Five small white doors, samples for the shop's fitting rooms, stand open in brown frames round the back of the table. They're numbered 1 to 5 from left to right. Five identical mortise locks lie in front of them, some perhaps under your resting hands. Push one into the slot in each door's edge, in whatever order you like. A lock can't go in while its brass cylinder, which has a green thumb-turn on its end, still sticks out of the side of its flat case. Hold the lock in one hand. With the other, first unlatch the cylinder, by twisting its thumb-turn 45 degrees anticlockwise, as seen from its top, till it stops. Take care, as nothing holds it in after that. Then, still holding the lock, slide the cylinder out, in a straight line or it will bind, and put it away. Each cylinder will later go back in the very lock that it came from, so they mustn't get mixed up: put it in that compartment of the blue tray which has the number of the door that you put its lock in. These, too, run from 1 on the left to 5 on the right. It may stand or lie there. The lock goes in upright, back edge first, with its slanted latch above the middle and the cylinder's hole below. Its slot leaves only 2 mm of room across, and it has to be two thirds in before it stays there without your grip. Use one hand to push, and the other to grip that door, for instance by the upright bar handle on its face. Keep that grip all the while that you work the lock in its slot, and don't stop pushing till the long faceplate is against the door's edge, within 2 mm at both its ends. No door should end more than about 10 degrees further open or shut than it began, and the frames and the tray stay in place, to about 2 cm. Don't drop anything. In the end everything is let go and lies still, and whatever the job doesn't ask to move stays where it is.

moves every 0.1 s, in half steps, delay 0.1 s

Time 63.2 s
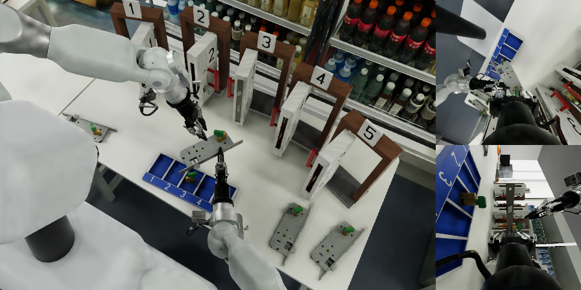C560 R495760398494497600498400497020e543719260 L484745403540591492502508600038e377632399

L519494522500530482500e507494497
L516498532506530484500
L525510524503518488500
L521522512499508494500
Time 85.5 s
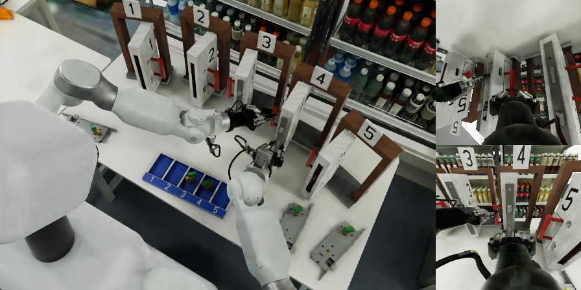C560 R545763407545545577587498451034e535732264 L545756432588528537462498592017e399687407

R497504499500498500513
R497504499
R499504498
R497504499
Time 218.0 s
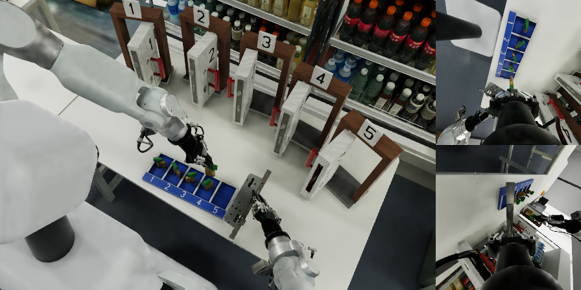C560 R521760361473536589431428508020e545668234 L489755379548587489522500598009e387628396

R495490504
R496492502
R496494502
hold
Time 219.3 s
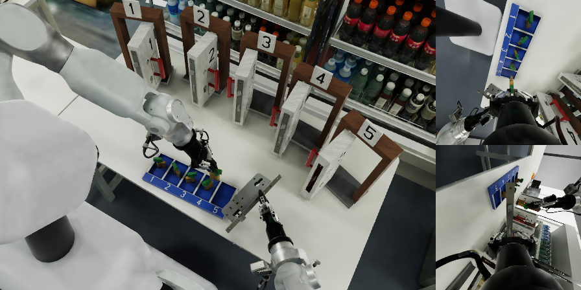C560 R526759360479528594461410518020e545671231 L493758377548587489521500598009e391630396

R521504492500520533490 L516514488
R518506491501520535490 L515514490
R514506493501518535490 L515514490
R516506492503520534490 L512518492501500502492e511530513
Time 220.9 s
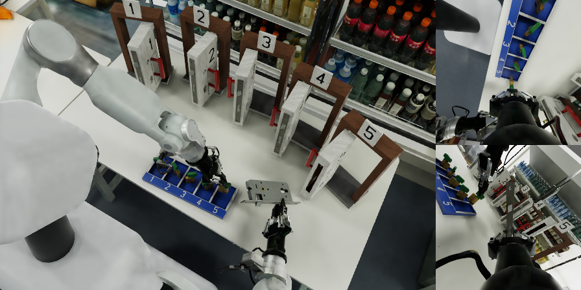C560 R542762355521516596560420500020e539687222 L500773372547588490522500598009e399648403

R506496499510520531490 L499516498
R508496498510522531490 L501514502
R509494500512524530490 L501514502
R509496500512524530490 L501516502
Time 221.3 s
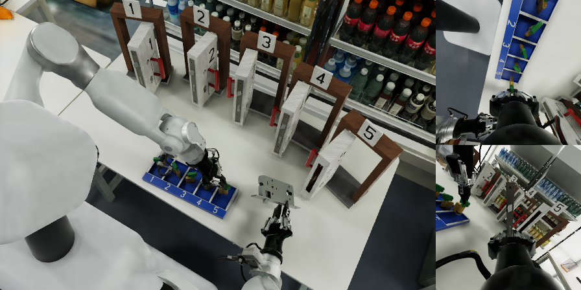C560 R545763354534516593575436484020e535693219 L500775372547588489522500598009e398652405

R510494502512524530490 L500518500e501524506
R511490504513524527490 L498516501e497526508
R509490505515524526490 L500514500
R509492505516524528490 L501512502
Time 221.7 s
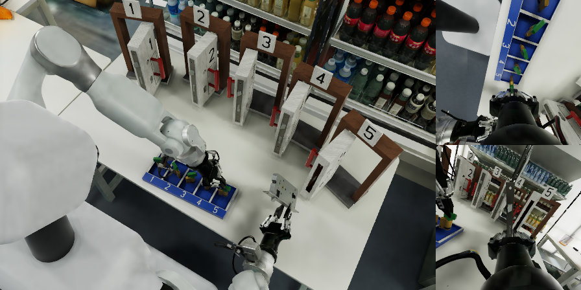C560 R547764353547519586582454465020e530703216 L500779372547588489522500598009e399656406

R511492504515526526490 L501510502
R512492506515526526490 L500512500
R510492506515526526490 L498514501
R511490508516526523490 L498514501
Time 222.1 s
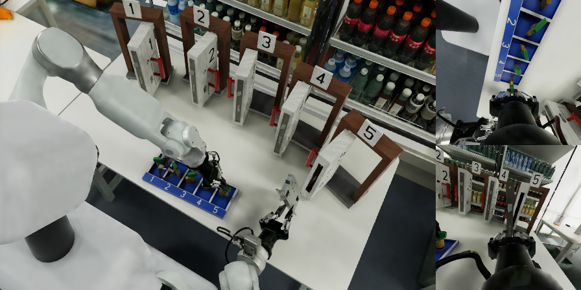C560 R549766353559523577580474446020e522715215 L500780372547588489522500598009e399658406

R507490510518526523490 L498514501e498520505
R507492510516526523490 L498512501e496522506
R507494510516526523490 L500512500
R503490510511516514490 L501506502
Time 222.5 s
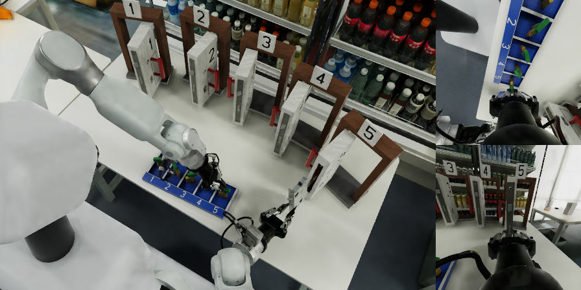C560 R552767353570528566570492429020e514728217 L500783372547588489522500598009e399660407

R500488509506504504490
R500490504
R500490504
R500490504
R500492504
R500494504
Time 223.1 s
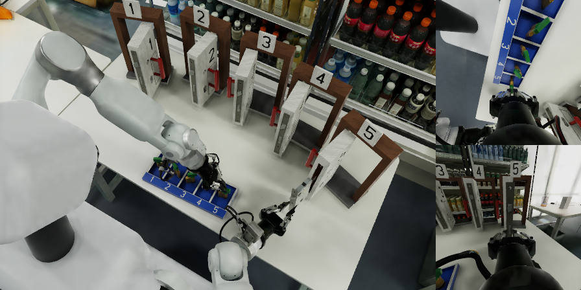C560 R552766354571529564567497426020e511732219 L500783372547588489522500598009e399661407

R499496503
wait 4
L500500500501500502522
L500500500501500502522
L500500500500500500518
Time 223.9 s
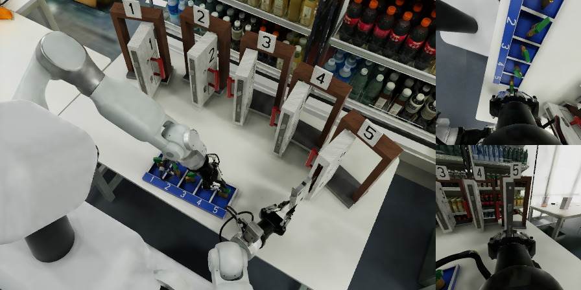C560 R552765354571528564567498426020e511732219 L500783372546588489522500598018e399661407

L499498503500500500506
hold
hold
hold
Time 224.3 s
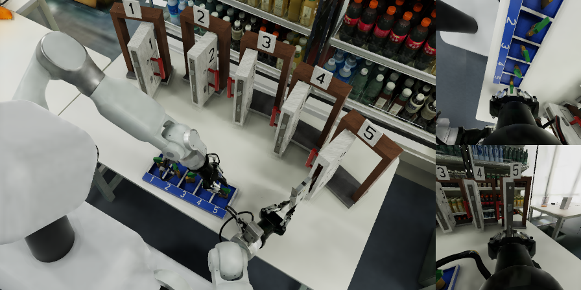C560 R552765354571528564567498426020e511732219 L500783372546588490522500598030e398660407

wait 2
L486472502
L471444505
L477414511502494486500
L486402513502488472500
L519410515500486467500
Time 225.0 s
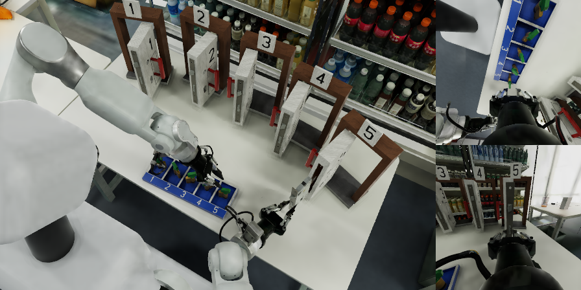C560 R552765354571528564567498426020e511732219 L496771375552585492518498598030e390655407

L554420516500486467500e470494501
L567442519501488471500e501504502
L563460516501490475500
L562472513500490478500
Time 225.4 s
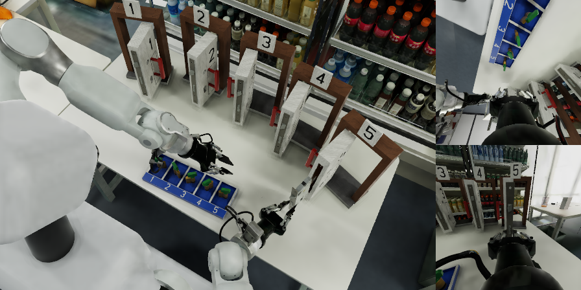C560 R552765354571528564567498426020e511732219 L507757379570571499508494600030e382654408

L565476511498492477500
L568480512498492477500
L568484516499490479500
L570488513498492477500
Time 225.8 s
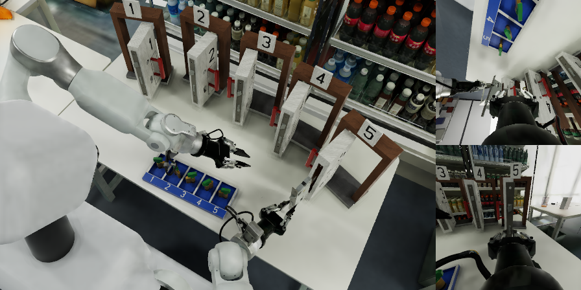C560 R552765354571528564567498426020e511732219 L521751383581558503500494600030e386660409

L571490514499492476500
L570496515498490477500
L571502510498492477500
L572510512498492477500
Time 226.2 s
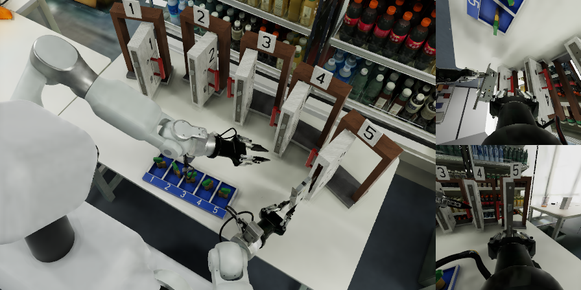C560 R552765354571528564567498426020e511732219 L536748386590543508493495600030e394669409

L567516510497492479500
L543512506498494487500
L533514504499498494500
L536510505
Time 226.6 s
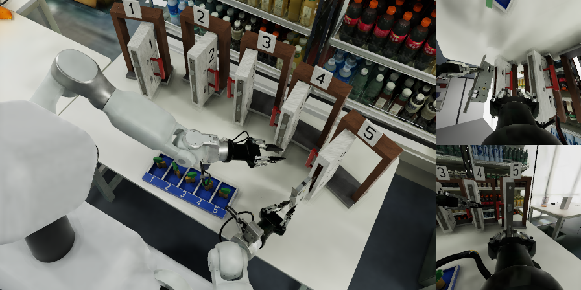C560 R552765354571528564567498426020e511732219 L547749388594532512489497599030e402678407

L537512502
L529510501499498498500
L522510500
L517510498
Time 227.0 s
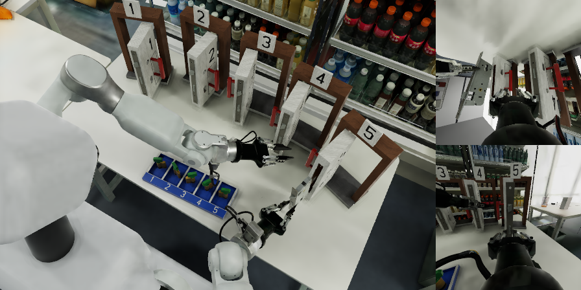C560 R552765354571528564567498426020e511732219 L553751389594530512488497599030e406681405

L517506498499500498500
L516506497
L516508497
L516506497499500498500
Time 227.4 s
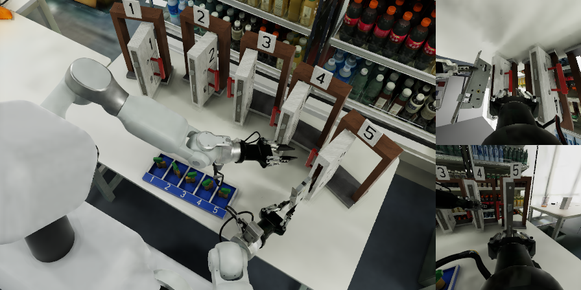C560 R552765354571528564567498426020e511732219 L556752390595530513488497599030e409682404

L509504496
L504504494
L502502495
L502502495
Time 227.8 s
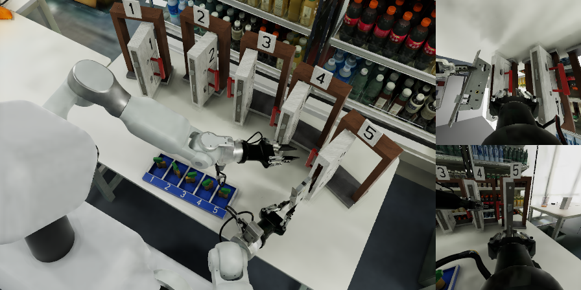C560 R552765354571528564567498426020e511732219 L558753390595529513487498599030e410683404

L502502495
L502502495
L502500495
hold
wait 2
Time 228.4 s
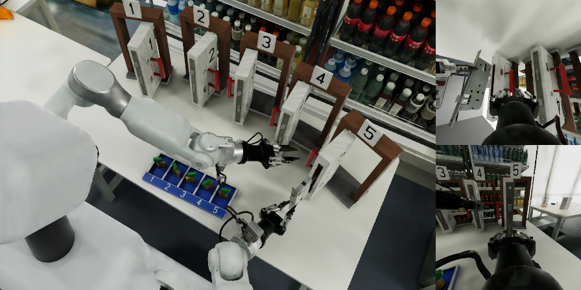C560 R552765354571528564567498426020e511732219 L558753389595529513488498599030e411684404

hold
L522506500
R500500500498498501490 L541510502
L533508504
L527506509
L526508508
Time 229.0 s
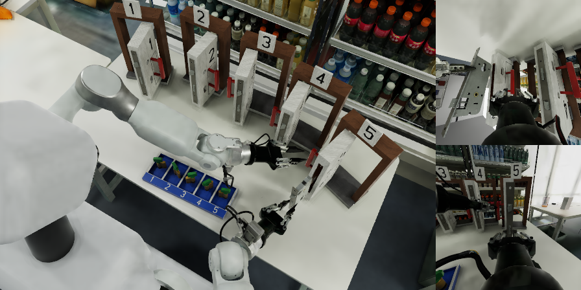C560 R552765354571528565568498427020e511732219 L564754389595529512488498599030e415686401

R502502499 L526508503
L520508506
R503500501 L517506507
R502500504 L516506506
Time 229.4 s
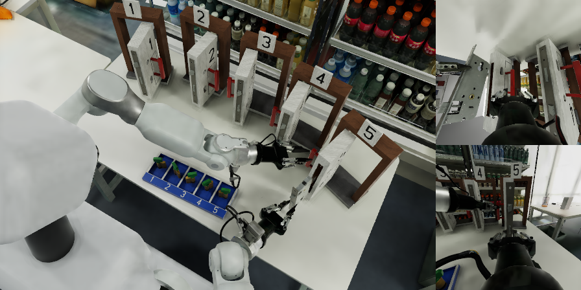C560 R552765354571528565568497427020e512732219 L569755390595529512488498599030e419687399

L512506506
R504500503 L511506504
R504502503 L512504503
R504500503 L510504502
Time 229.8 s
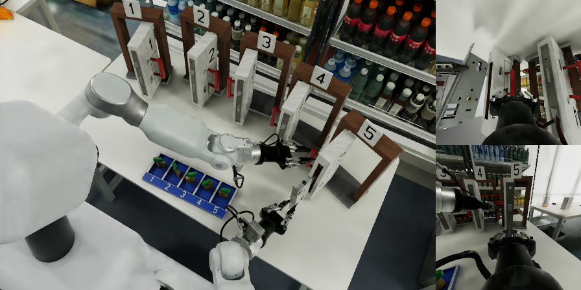C560 R552765355571529565568497427020e512732219 L571756390595529512488498599030e421688398

R504500503 L504502503497500499493
R504500503 L499502503498500501493
R504500503 L498500505500500500482
L498500505500500500486
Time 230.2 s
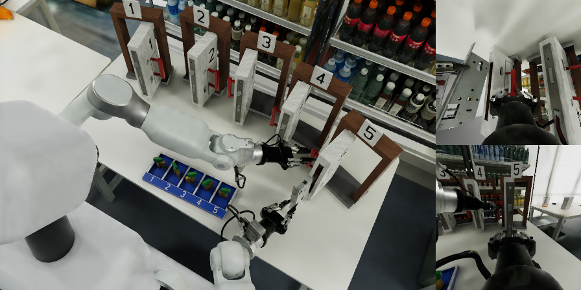C560 R552765355571529565568497427020e512732219 L572756390595529512488499599023e421689397

L498500505500500500491
L500500504500498500495
L499500503500498500495
L499500503500500500495
